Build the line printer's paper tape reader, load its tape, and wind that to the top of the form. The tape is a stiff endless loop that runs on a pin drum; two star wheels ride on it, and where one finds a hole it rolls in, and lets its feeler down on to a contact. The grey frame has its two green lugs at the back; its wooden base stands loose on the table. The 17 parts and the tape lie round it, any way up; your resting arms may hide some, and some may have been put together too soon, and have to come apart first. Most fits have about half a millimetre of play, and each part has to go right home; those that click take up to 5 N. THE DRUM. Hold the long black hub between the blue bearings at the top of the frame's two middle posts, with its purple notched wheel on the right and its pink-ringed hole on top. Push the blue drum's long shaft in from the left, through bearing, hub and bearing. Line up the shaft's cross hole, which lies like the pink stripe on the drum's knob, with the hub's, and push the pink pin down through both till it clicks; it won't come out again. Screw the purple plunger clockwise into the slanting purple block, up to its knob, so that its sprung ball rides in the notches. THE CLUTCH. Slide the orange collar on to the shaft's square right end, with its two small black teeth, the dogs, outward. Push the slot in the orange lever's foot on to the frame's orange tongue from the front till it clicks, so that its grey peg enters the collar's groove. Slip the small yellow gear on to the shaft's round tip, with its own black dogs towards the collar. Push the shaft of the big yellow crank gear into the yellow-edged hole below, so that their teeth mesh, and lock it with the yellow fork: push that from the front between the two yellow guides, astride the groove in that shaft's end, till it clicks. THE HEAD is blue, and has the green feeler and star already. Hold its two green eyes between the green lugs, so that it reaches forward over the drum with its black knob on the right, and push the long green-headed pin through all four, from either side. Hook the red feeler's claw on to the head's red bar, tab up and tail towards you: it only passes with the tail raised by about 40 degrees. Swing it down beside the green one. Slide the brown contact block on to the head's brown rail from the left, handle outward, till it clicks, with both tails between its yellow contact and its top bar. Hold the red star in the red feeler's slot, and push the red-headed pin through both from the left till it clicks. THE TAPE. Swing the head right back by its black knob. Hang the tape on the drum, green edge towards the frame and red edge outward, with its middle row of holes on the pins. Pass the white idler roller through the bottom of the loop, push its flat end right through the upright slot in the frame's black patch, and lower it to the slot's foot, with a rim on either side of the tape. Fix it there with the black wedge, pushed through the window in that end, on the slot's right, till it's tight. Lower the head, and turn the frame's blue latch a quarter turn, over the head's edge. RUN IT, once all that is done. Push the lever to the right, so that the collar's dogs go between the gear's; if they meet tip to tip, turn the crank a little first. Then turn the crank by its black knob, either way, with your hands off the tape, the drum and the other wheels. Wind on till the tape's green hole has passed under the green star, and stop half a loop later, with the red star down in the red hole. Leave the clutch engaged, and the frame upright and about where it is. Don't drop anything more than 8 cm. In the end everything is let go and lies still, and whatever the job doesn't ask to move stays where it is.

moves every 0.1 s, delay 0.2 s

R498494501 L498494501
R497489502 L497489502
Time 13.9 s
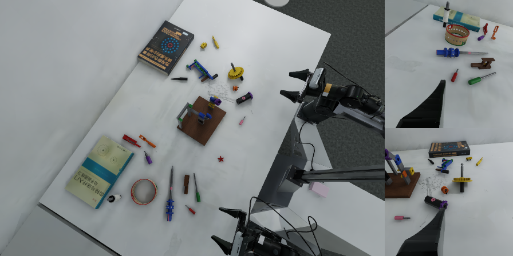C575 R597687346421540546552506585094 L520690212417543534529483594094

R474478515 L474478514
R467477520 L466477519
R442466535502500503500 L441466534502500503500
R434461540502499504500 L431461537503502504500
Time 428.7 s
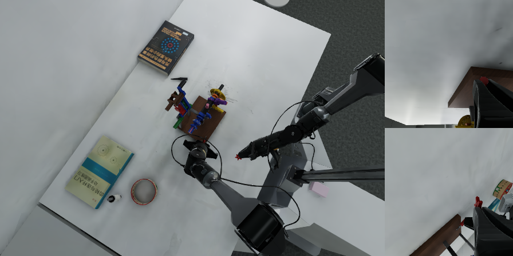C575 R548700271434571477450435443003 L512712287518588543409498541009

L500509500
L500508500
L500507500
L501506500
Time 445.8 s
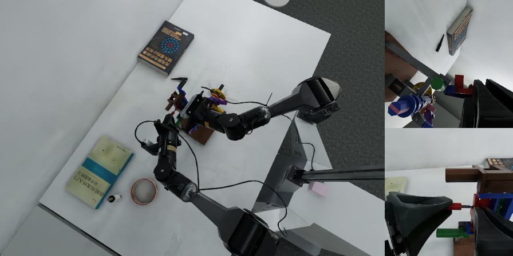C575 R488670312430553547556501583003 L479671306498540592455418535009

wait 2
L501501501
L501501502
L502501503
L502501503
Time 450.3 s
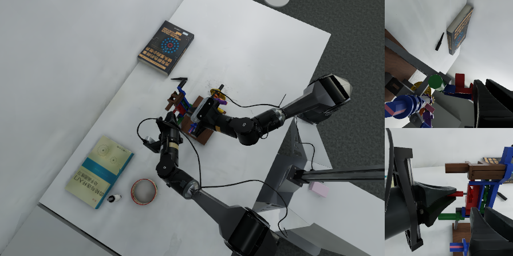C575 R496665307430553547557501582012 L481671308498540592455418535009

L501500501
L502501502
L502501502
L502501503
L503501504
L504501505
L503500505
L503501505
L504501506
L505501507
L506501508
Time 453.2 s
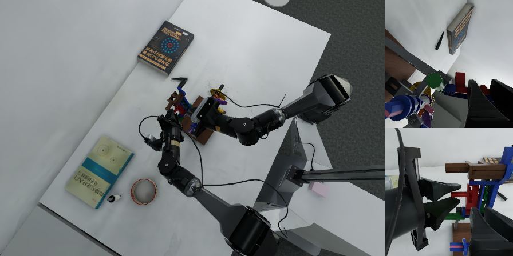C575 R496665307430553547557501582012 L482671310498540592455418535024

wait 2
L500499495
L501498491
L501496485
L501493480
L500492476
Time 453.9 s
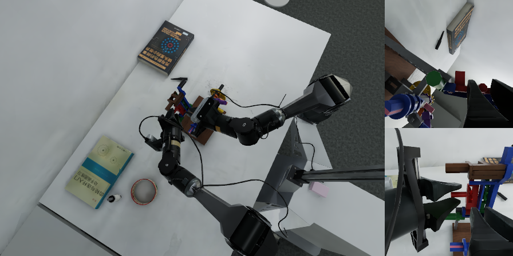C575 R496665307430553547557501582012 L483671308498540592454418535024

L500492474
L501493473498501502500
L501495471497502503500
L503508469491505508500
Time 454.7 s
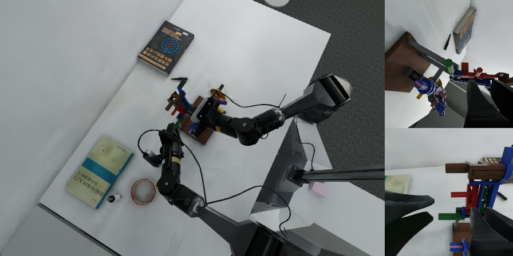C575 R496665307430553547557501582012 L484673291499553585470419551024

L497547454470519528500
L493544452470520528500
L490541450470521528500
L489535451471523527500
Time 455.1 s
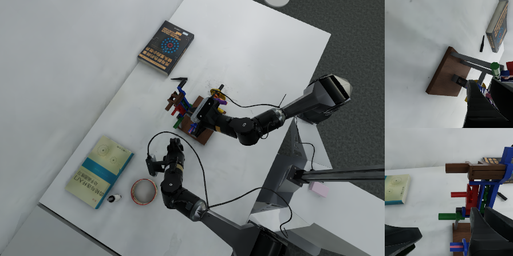C575 R496665307430553547557501582012 L486686279500574567502433574024

L488531451471525526500
L488527453472528525500
L488524454472529523500
L489520457473531522500
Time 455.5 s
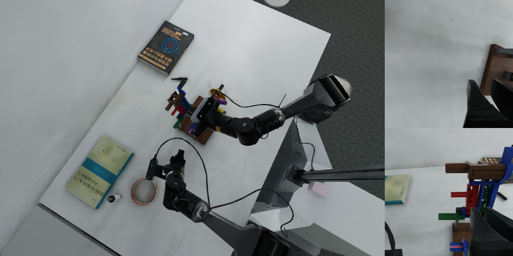C575 R496665307430553547557501582012 L483698263492592539544468584024

L489517460473532520500
L489513463474534518500
L489510465474535517500
L489508468474536515500
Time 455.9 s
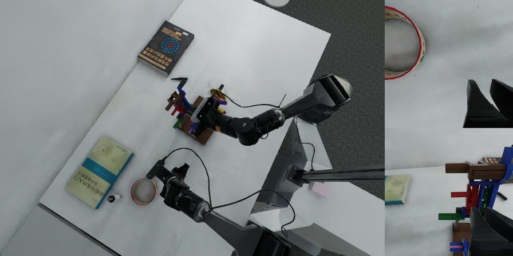C575 R496665307430553547557501582012 L481703251485597519571498570024

L489506470474536514500
L488503473474537513505
L488502475474537511505
L488499478474537510500
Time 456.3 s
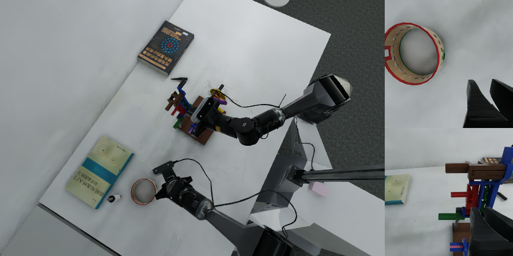C575 R496665307430553547557501582012 L478706241475597500591523534026

L488498480474537509500
L487497483473537508500
L486496485473538507500
L486494487472538506500
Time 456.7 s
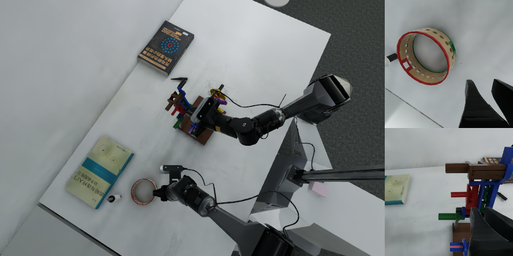C575 R496665307430553547557501582012 L474705234464592485593534488029

L486494489472537505500
L485493492471537505500
L484493493471536504500
L484494496472534504500
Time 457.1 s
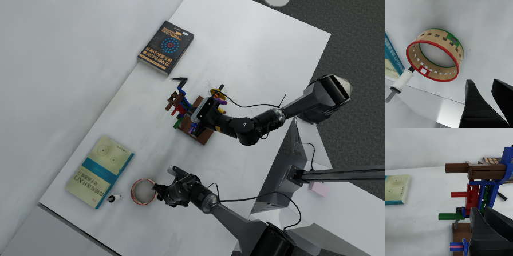C575 R496665307430553547557501582012 L470703230451584476577529443029

L485496498473532503500
L484501499477528502500
L484506499480523501500
L485511498487516500500
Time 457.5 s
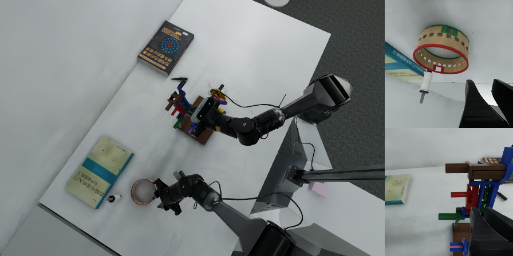C575 R496665307430553547557501582012 L464699228438574473551511415029

L487515495492509500500
L492513495496504499500
L496510495498502499500
L499506497
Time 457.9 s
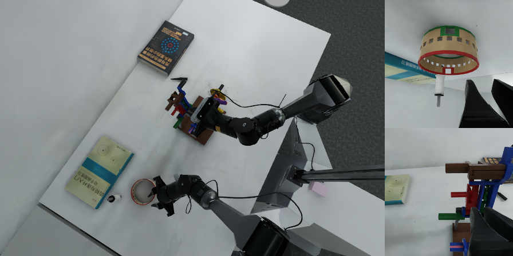C575 R496665307430553547557501582012 L460702229434571474539503408029

L500505498
L500505498
L500505497
L500505498
L500503498
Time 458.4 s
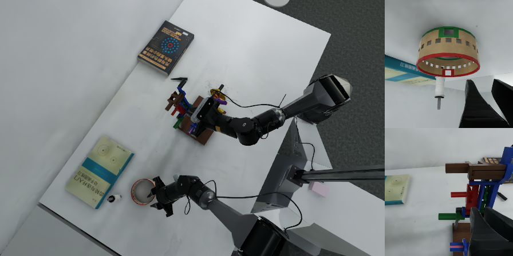C575 R496665307430553547557501582012 L459703229434571475538502407029

hold
hold
hold
hold
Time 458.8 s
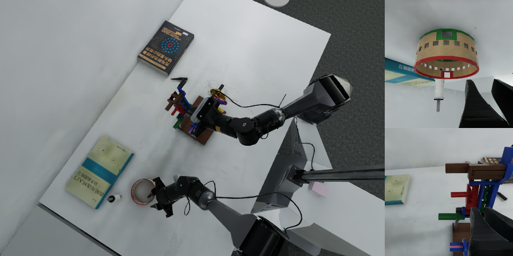C575 R496665307430553547557501582012 L459703228434571475538502407029

L496505498
L492509496
L489512495500499499500
L488512496
L490507498
L490505499
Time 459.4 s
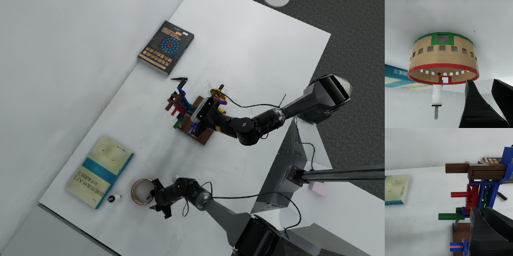C575 R496665307430553547557501582012 L457708226436572474538500408029

L491503500
L490503500
L491503500
L491502500
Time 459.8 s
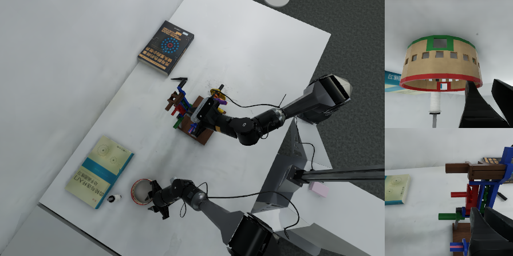C575 R496665307430553547557501582012 L455711225436572474538500408029

L491502500
L493500501
L495499501
L496497502500500501472
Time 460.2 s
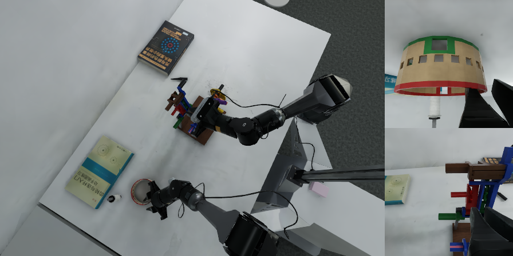C575 R496665307430553547557501582012 L453712225436572474538500408029

L497497502500500501472
L497497502500500501485
L498498501
L498498501
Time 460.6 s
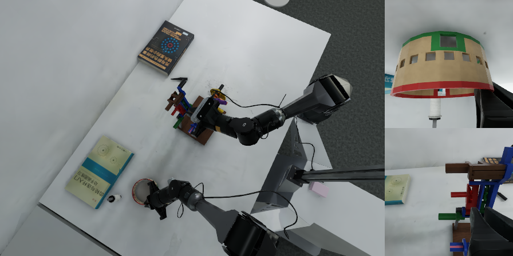C575 R496665307430553547557501582012 L453712225436572474538500408004

L498498501
L499498501
hold
hold
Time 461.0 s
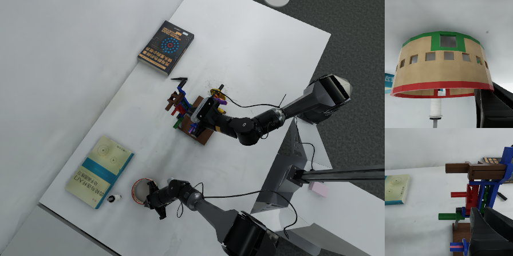C575 R496665307430553547557501582012 L452712225435572474538501408004

hold
R505501507499500496500 L500491499
R511501514498499493500 L500483500
R521503523497497487500 L498477506505501501497
R528504530495496483500 L495474513510502502497
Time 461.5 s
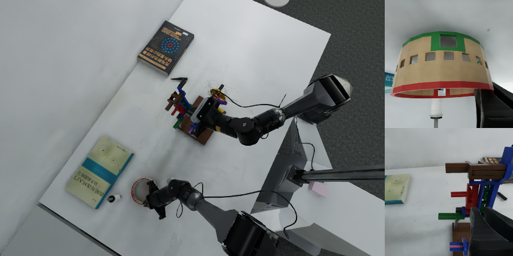C575 R497664308431555546556500583012 L452711225435572474537500407004

R539507535493492479500 L493484529520505503497
R547509536490490477500 L491494543528509504497
R555512536487487477500 L496503555536511501497
R559515534485485478500 L503508561540512498497
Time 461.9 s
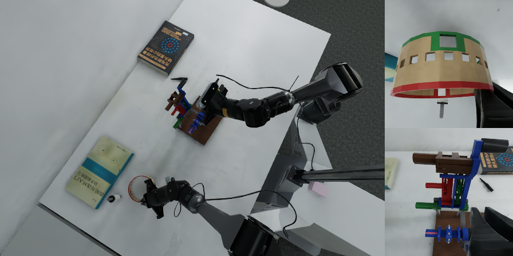C575 R511665321444574537550494586012 L450706234433573491533519407004

R562518531483484482500 L516509565543513491497
R563521527481485485500 L519507559540511491497
R541514515486489491500 L523507548532509487497
R541513511483490496500 L522505535524506486497
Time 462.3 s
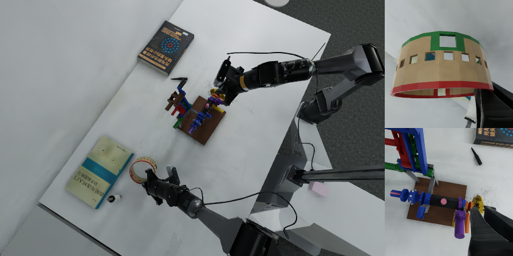C575 R532670333458589516537501593012 L453709253438572531524555420004

R549514511480490498500 L524507527519506485497
R562514512475491506500 L532508527520508482497
R564510510472492515500 L537506530522509480497
R553502509477498527500 L546504531524509475497
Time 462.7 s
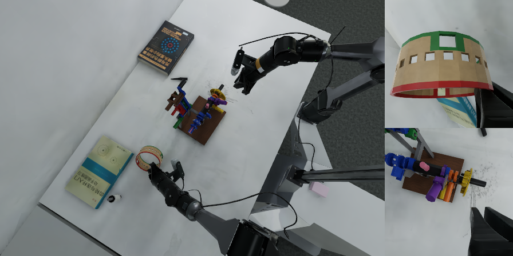C575 R547674338461592496529517594012 L458710261449571548526566429004

R539493510483503535500 L552503530525509472497
R525488512493508536500 L556500526523509470497
R516486515499511533500 L558497523521510469497
R511487517503512527500 L558494518518510468497
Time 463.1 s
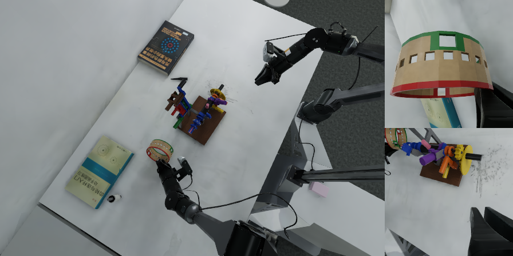C575 R565674342435573478521545587012 L472711270472567569539573444004

R508489517504512522500 L558492515516510468497
R504492512503508514500 L551492515512507473497
R501495507501505508500 L544493516509505479497
R499497503500502504500 L532495516506503487497
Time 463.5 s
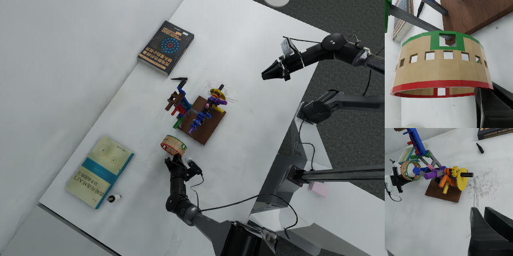C575 R568671346418556489519546587012 L488709275498559581556568452004

R499499502 L526497517504502492497
L520496517503501494497
L517496517503500495497
L512497512502499496497
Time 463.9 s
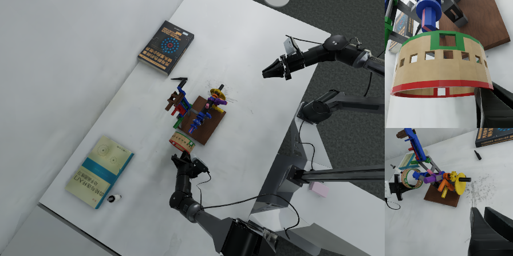C575 R568671347416554490519545587012 L495708279506556582560564452004

L507497507502499497497
L504498503501499497497
L504498502501499497497
L504498502501499497497
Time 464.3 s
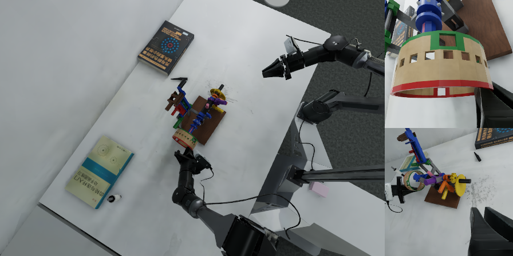C575 R568670347416553491519546587012 L497708282507556583560564452004

L504498502
L504498502
L503498501
L502498501
